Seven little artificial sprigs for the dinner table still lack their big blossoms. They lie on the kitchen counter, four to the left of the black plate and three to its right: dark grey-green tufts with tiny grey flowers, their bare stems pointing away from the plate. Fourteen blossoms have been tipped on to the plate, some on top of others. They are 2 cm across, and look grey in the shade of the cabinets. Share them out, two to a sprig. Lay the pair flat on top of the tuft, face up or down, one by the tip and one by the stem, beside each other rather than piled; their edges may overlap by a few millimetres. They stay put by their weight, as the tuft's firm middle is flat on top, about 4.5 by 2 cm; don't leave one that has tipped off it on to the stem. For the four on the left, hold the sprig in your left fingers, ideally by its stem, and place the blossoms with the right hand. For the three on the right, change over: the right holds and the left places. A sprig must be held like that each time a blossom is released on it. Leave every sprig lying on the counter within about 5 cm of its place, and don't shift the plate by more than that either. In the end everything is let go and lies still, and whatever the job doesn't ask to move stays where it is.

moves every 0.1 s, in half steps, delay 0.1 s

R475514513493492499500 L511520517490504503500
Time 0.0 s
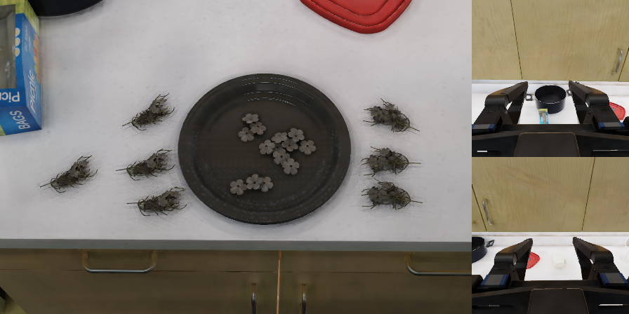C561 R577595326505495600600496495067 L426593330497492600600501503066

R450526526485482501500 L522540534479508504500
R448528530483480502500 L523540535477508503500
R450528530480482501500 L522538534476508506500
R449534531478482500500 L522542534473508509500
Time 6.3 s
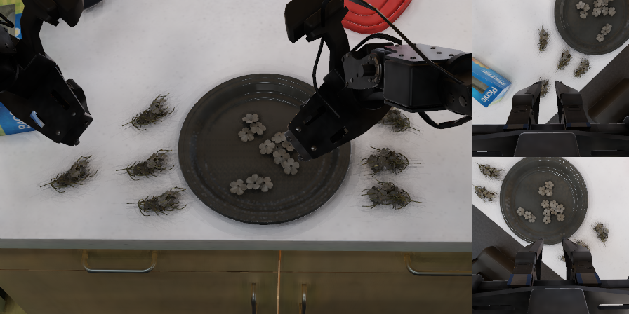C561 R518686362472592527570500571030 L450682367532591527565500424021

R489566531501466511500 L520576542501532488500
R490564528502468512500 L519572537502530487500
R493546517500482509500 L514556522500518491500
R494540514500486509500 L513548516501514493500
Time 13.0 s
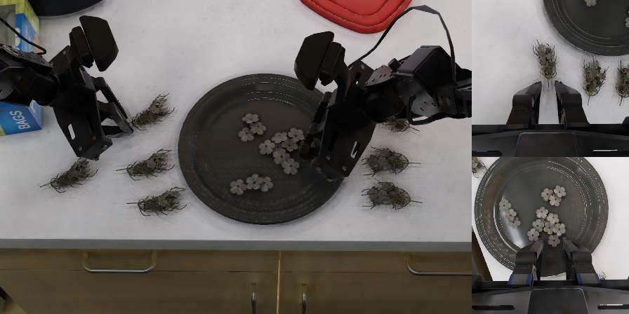C561 R516709372450584520537500593029 L457711381551584521537501407021

R499494503
R501496502
hold
hold
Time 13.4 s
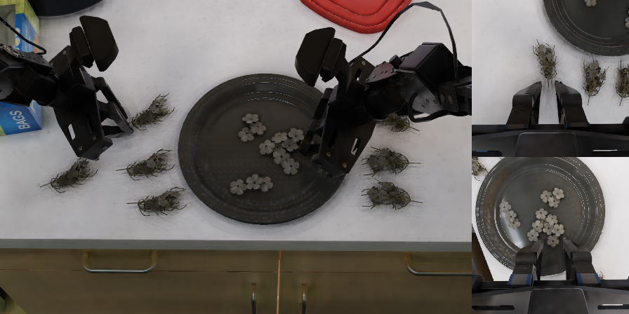C561 R516708372450584520537500593029 L457711381551584521537501407021

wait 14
R499506498
R499510498
R501516497
R503524496
R502528495 L499496503
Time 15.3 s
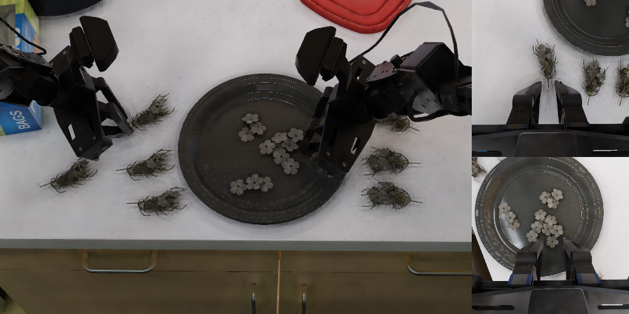C561 R516708372449583522537499593029 L457711381551584521537501407021

R502530495
R502524495
R502522495
R501520497
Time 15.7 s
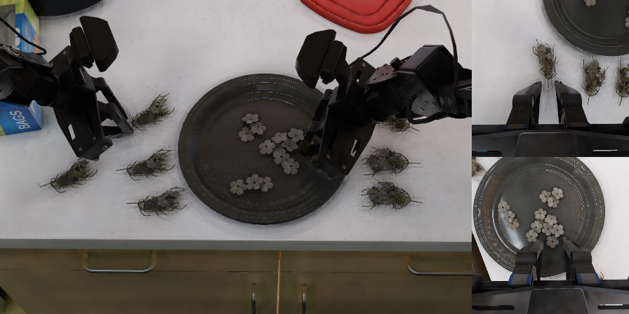C561 R516709372449583522537499593029 L457711381551584521537501407021

R502520495
R502520495
R501514497
R500508500
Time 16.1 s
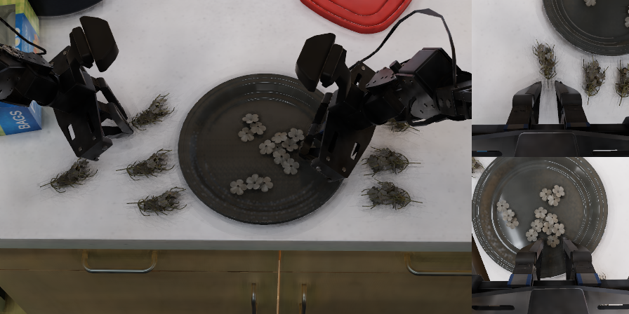C561 R516711372450584521537499593029 L457711381551584521537501407021

R501506497
R502506495
R500504496
R500504496
R503504496
R500504496
R500504496
R500504496
hold
R501504497
R500504496
R501504497
R501504497499498498483 L500502500500500500480
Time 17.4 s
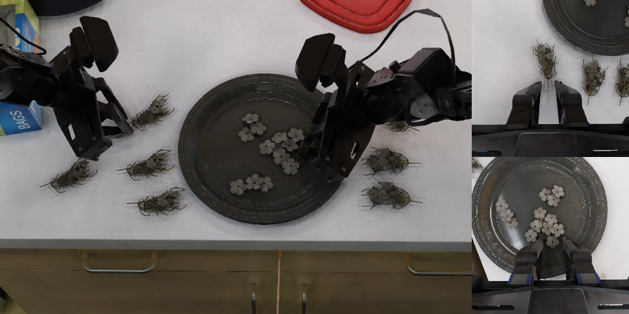C561 R516711372449584521537499593029 L457711381551584521537501407021

R501504497499498498483 L501498502500500500480
R501502497497498499490 L501498502500500500492
R500504496497500499494
R499504494497500499494
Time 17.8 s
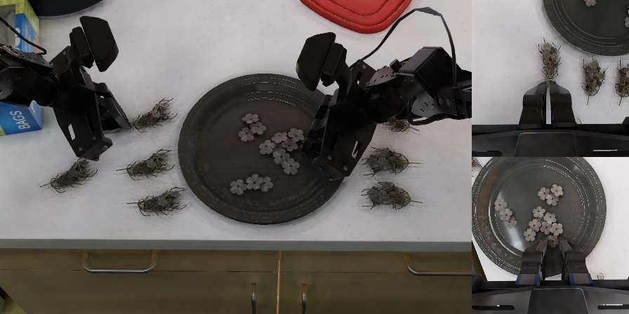C561 R516711372450584521537499593018 L457711381551584521537501407003

R499504494498500501494
R494476510505500502504
R490450523510500502500
R492446527511500503500
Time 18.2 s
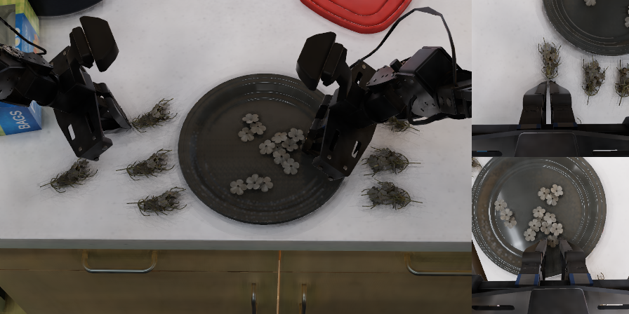C561 R516710373450584521537499593018 L457711381551584521537501407003

R461440529512502505500
R433442528512504505500
R428444526511502503500
R419446527512504505500
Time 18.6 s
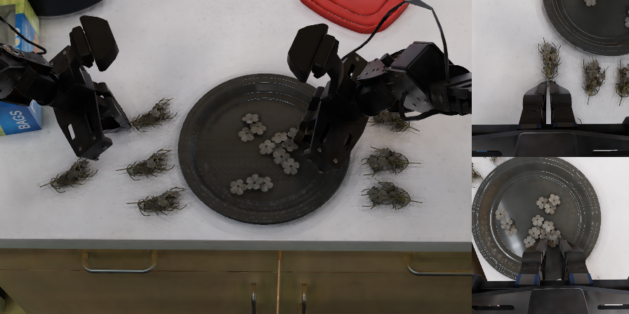C561 R510707374450583524538497592018 L457711381551584521537501407003

R416448528510510506500
R413452532510512506500
R409458529511512508500
R407466524510510511500
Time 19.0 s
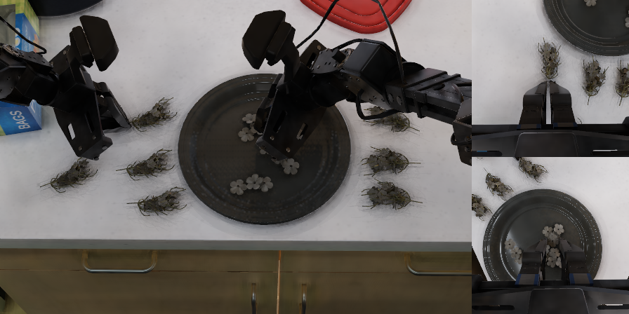C561 R498702378450581530545495589018 L457711381551584521537501407003

R412470526510512511500
R409470525508514511500
R407470524509514513500
R408470523509514513500
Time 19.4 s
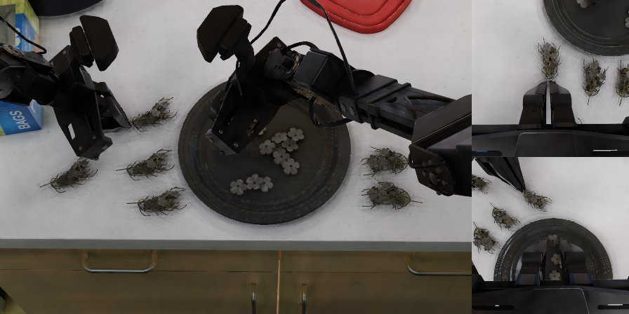C561 R484701380449578536553496585018 L457711381551584521537501407003

R407470524510514515500
R407470526511514517500
R413472523509512518500
R436470520509508513500
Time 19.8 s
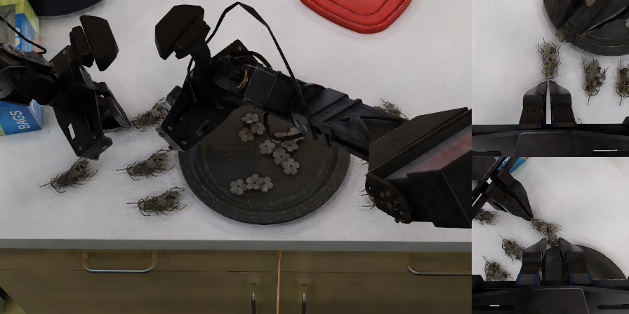C561 R470701383446573543561498579018 L457711381551584521537501407003

R448478518508504511500
R453480518508504511500
R455482517507504510500
R456482512507502510500
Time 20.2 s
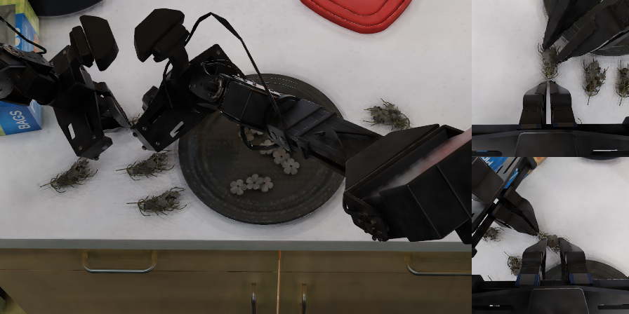C561 R464703384445570545563500577018 L457711381551584521537501407003

R466480509508500507500
R478482505505500504500
R488484506
R488488504
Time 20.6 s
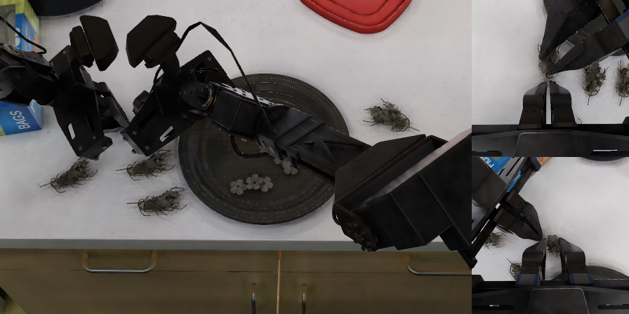C561 R462705384444569546563500577018 L457711381551584521537501407003

R488490504
R489492501
R491492500
R491492500
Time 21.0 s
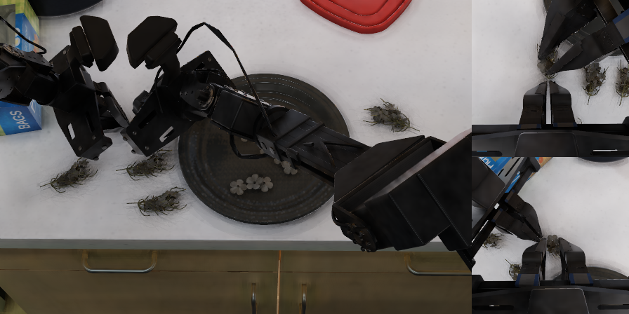C561 R462705385443568547564500577018 L457711381550584521537501407003

R491490500
R491490500
R491490500
R492492497
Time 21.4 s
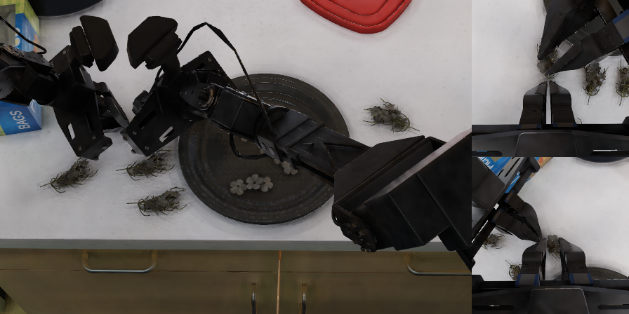C561 R462705385443568547564500577018 L457711381550584521537501407003

R492492497
R493492499
R493492499
R496496500
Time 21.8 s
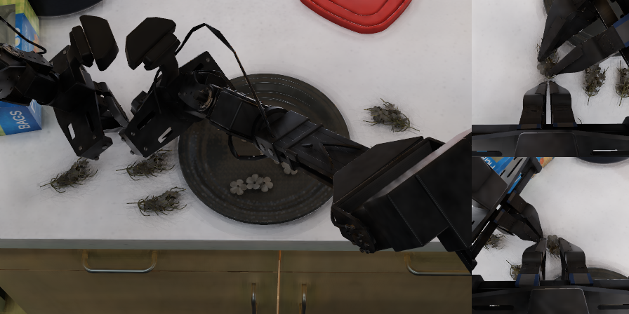C561 R461705384443568547563499577018 L457711381551584521537501407003

R499494503
R502494504
R500494504
R500494504
R500494504
R501496502
R499494503
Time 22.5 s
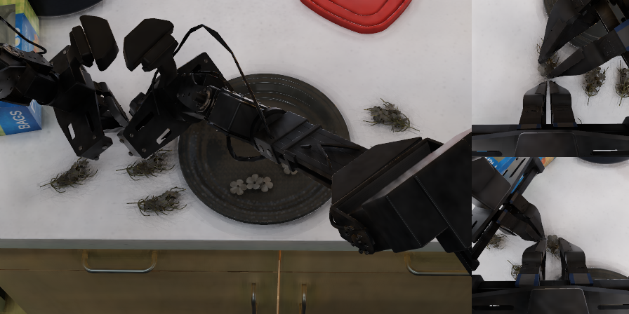C561 R461705384443568547563499578018 L457711381551584521537501407003

R500494504
R500494504
R502496504
R500494504
R502496504
R502496504
R502496504
R499494503
R502492499
R507490496
R511496494
R510498493
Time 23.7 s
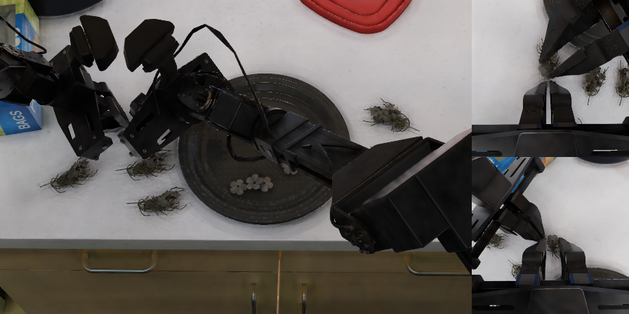C561 R461704383443567547563499578018 L457711381551584521537501407003

R507500492
R504498495
R504496498
R502494499
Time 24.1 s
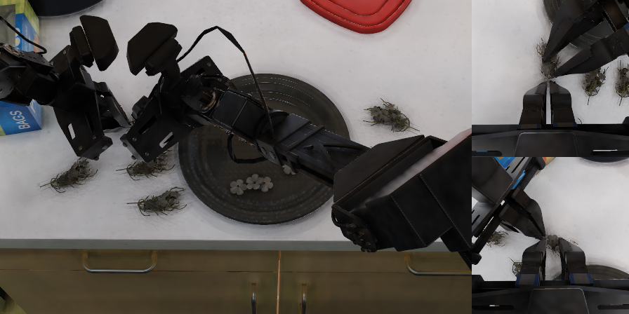C561 R461705383443567547563500578018 L457711381551584521537501407003

R502494499
R502494499
R502494499
hold
hold
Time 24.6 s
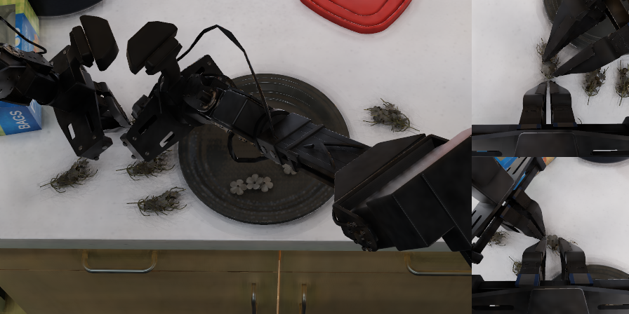C561 R462704383443567547563500578018 L457711381551584521537501407003

hold
hold
R500500500499500498514
R500500500499500498511
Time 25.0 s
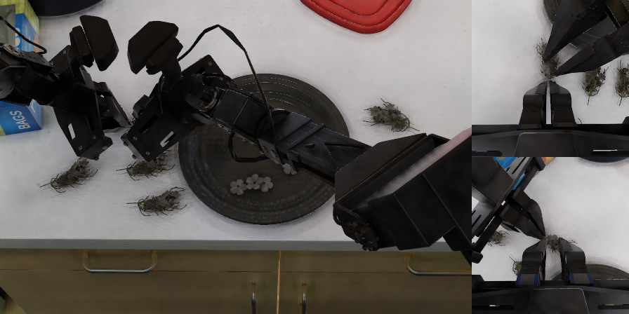C561 R462704383443568547563500577022 L457711381551584521537501407003

R498500501500500500506
R499498503
R496498502
hold
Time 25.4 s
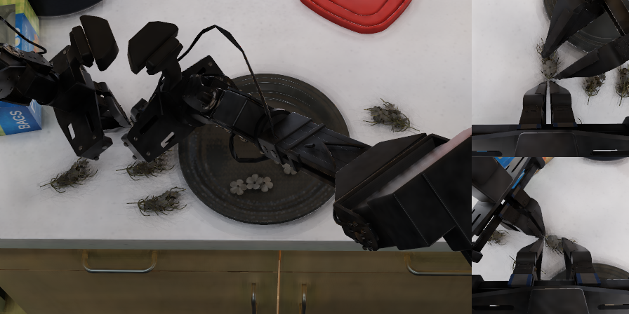C561 R462705382443568546563500578029 L457711381551584521537501407003

R493476508504500503500
R490452515506500503500
R506458499504494498500
R526474482499488489500
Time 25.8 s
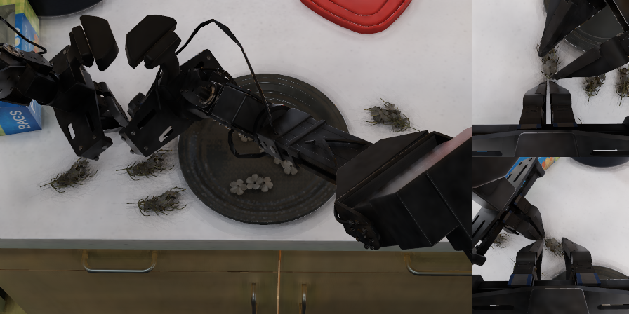C561 R461699384442566548562498578029 L457711381551584521537501407003

R548502462493478483500
R557516454493472479500
R559520453493468479500
R558520452493468479500
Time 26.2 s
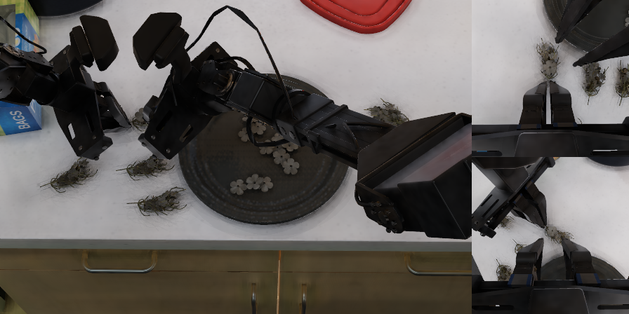C561 R469699377443574537549494587029 L457711381551584521537501407003

R558522447494466480500
R560524446492464481500
R559528444492464484500
R562528445490464485500
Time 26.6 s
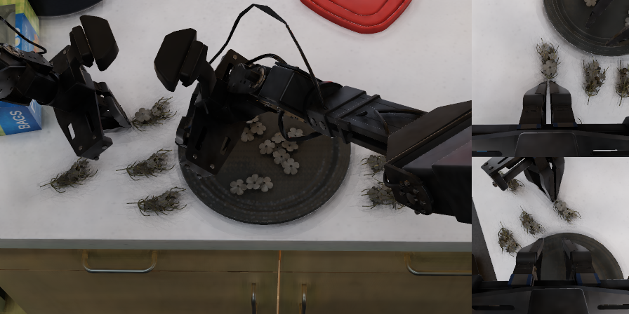C561 R479701370445580523527491596029 L457711381551584521537501407003

R559528444491464487500
R555528449490468489500
R541524458491476491500
R536524465490482494500
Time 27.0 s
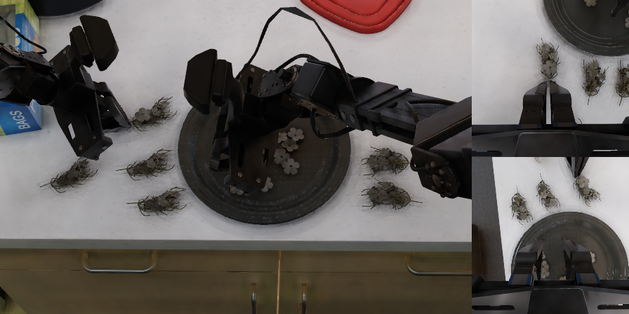C561 R488704363447584510508493599029 L457711381551584521537501407003

R527526466491486496500
R525526466491490496500
R526524473493492495500
R519520476494494497500
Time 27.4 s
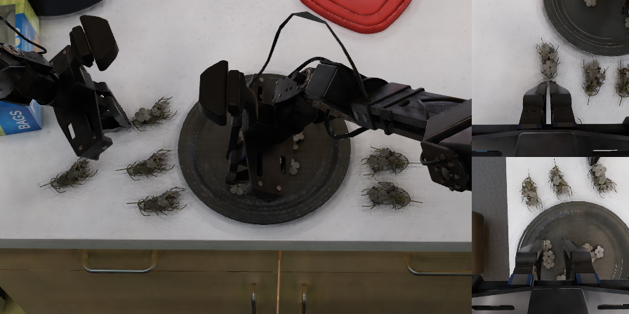C561 R492706360449586504501496600029 L457711381551584521537501407003

R512522480495496498500
R510526484
R508532485
R507538483495500498500
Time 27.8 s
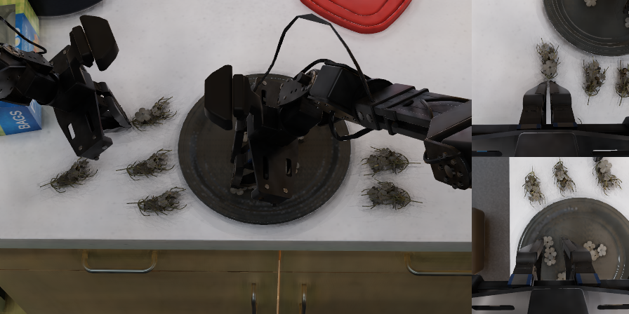C561 R492707359448586504500495600029 L457711381551584521537501407003

R509536482492500497500
R508536480492500497500
R509534482492500497500
R507532483494500497500
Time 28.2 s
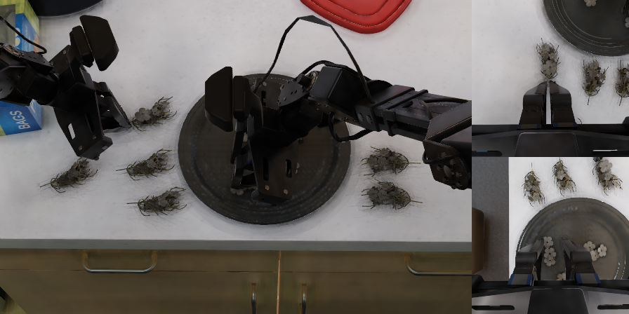C561 R492707359448586504500495600029 L457711381551584521537501407003

R507532483494500497500
R507530483495500498500
R507524487
R506516490
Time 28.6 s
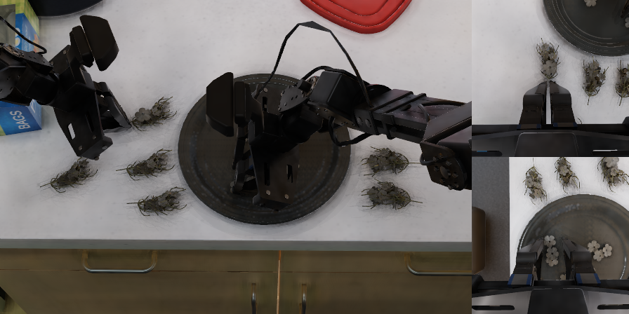C561 R493710358449586503500497600029 L457711381551584521537501407003

R503510492
R503506494
R503504496
R502504495
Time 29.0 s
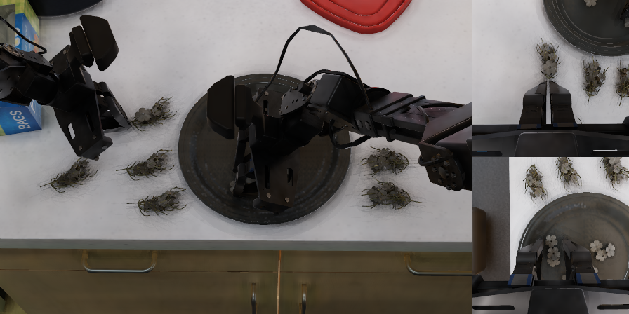C561 R493711358449586502500497600029 L457711381551584521537501407003

R503504496
R501502497
R503504496
R503504496
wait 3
R501502497
hold
hold
R502504499
hold
hold
R504502498499498498484
R503504496497498499484
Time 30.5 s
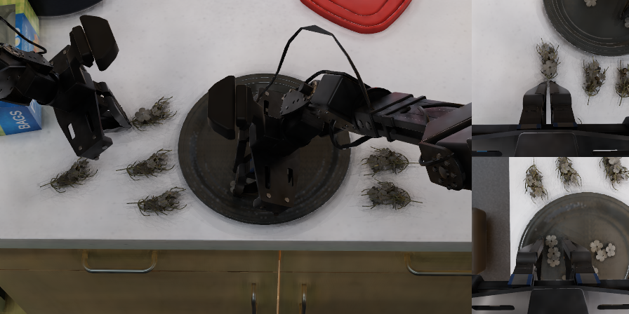C561 R493711357449586502500498600022 L457711381551584521537501407003

R502502499499500498490
R501502502500502500495
R503504501500500500495
R501502502500500500495
R493472517505500502505
R487444532512500505500
R472430546511512503500
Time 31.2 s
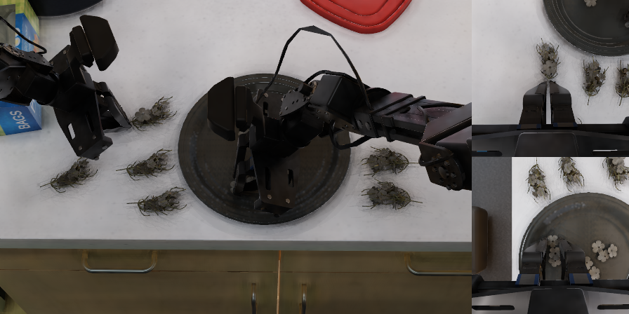C561 R493710357449586501498497600018 L457711381551584521537501407003

R458422558511526503500
R443428568508534503500
R431438566508538503500
R429448567509538504500
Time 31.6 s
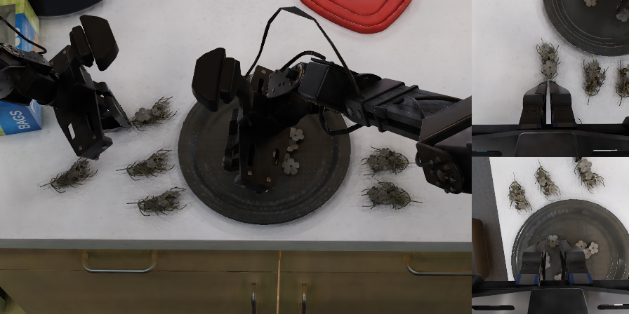C561 R488703366452587513520496598018 L457711381551584521537501407003

R431462563508540507500
R436470563507540510500
R436470563507540514500
R436470563508540516500
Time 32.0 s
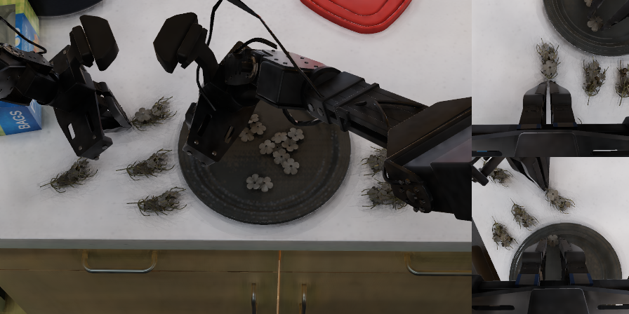C561 R479701376455585526545496589018 L457711381551584521537501407003

R438470559509536518500
R451470544509524513500
R456476537509516513500
R459480533508514511500
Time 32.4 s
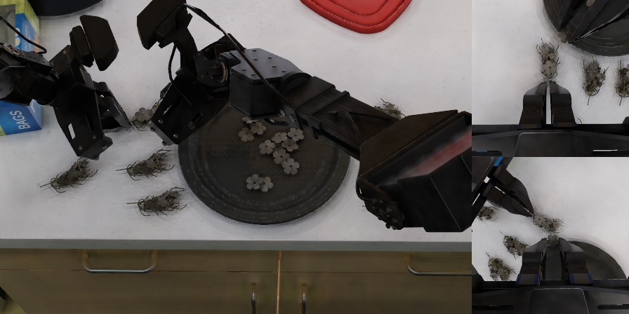C561 R472702382455582536561498579018 L457711381551584521537501407003

R461480534508514511500
R465476527508510511500
R473480517506504508500
R479480511505502506500
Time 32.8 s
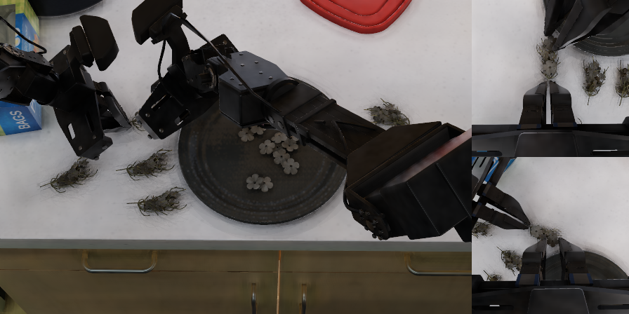C561 R470704385455580540566499575018 L457711381551584521537501407003

R482482509505502504500
R483482507505500504500
R482486505
R484486504
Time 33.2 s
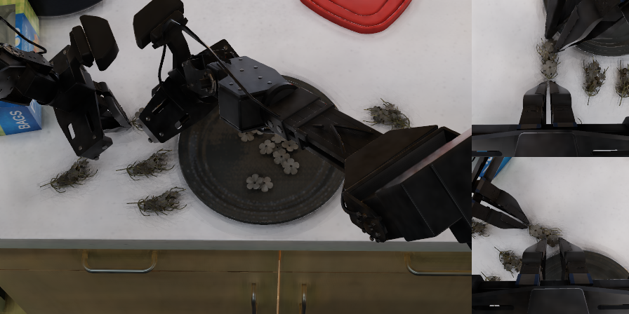C561 R470706385456580540567500575018 L457711381551584521537501407003

R484482504
R484480504
R484482504
R483480502
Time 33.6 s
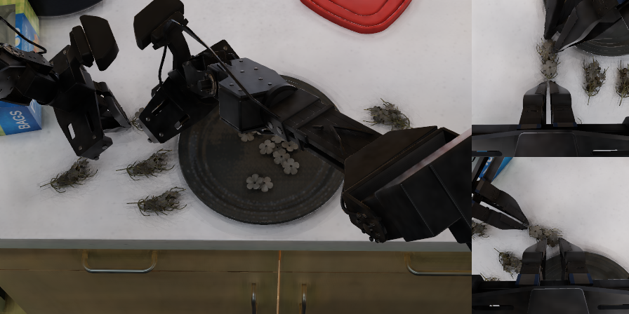C561 R470706385455580541566499575018 L457711381551584521537501407003

R484480504
R484480504
R486482503
R486482503
R491484505
R497486508
R501490506
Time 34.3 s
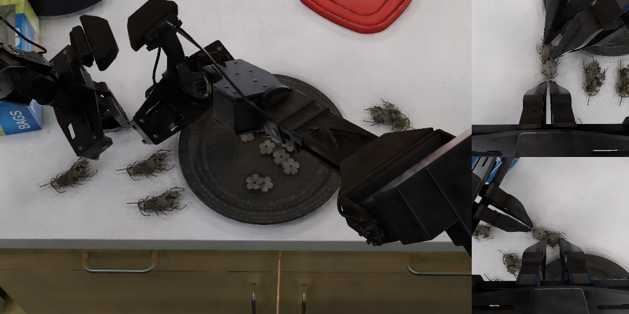C561 R468705385454579541566499575018 L457711381551584521537501407003

R499488507
R501492506
R503494505
R502494504
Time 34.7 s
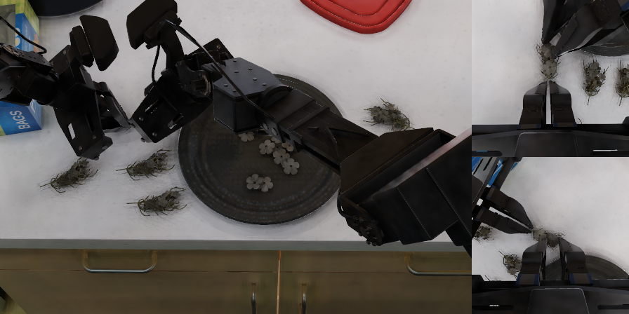C561 R467704385454579541566499575018 L457711381551584521537501407003

R504496503
R504496503
R501494502
R498494501
R500496500
R501496502
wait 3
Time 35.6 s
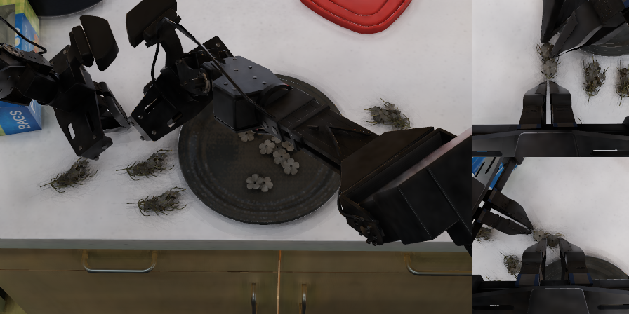C561 R467703386454578541566499575018 L457711381551584521537501407003

hold
hold
R501502497497500499514
R501502497497500499511
R500500500500500500506
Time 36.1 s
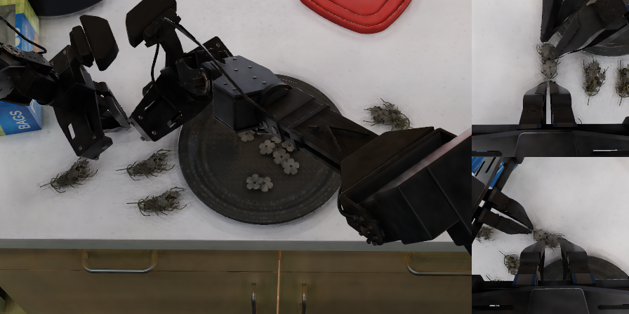C561 R468704385454579540566499576029 L457711381551584521537501407003

R500498504
hold
hold
R495478507502502504500
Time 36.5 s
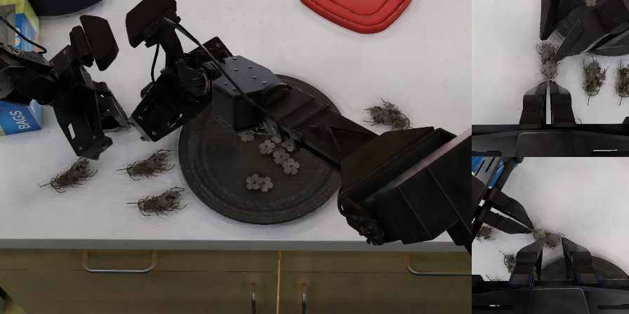C561 R467704385454579541566499575029 L457711381551584521537501407003

R490456515505502504500
R509460500504494498500 L498500501500500500518
R528474481500486491500 L500502500500500500518
R546498462494474485500 L496478497500500500513
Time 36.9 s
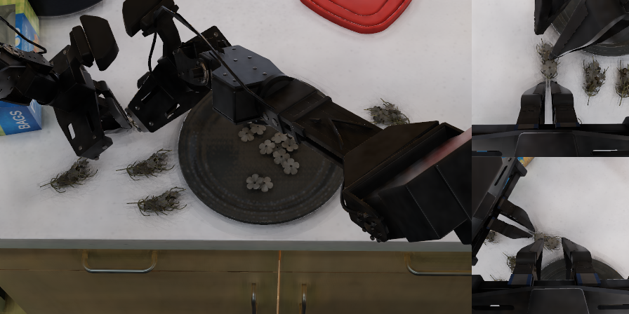C561 R468698385453578541563497578029 L457711381551584521537501407018

R555514453492468481500 L493456499
R556516452493466486500 L496450479502506499500
R557518450494464488500 L496456462504512498500
R553520450493464490500 L496482437503518496500
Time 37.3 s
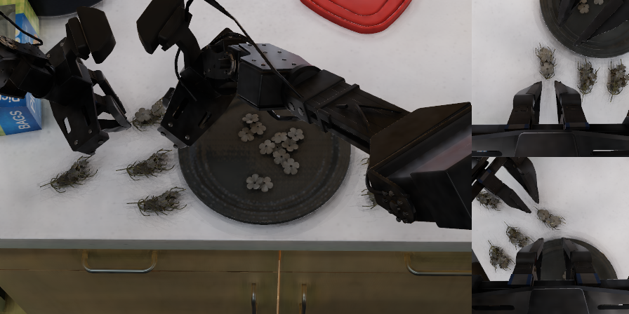C561 R477699377454584528544494590029 L457704378552583519533502406019

R549518452492466493500 L494500424502520495500
R539518459493476495500 L493508436499516494500
R542520455494474497500 L495516446497512495500
R549524447495466498500 L496522453497510495500
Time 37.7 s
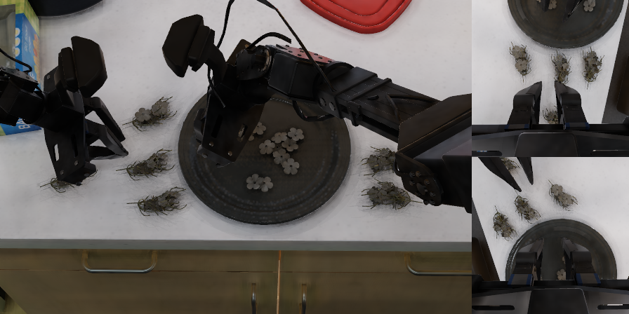C561 R485701371452586518526494596029 L458705367556582514521502402019

R554526444495464503500 L494532467498506496500
R554528447494468505500 L492538480
R545524456493476504500 L495540482
R534524462493484504500 L494532485
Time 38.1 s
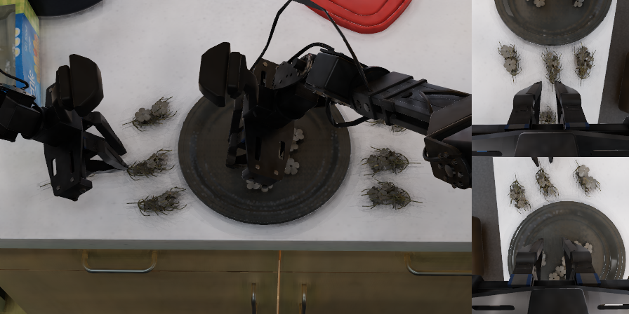C561 R493704364448585507505495600029 L458708365558581513518503402019

R526522464493488504500 L494524488
R523524466492490502500 L494520488
R520522469492492502500 L492520489
R518520475494494501500 L493518490
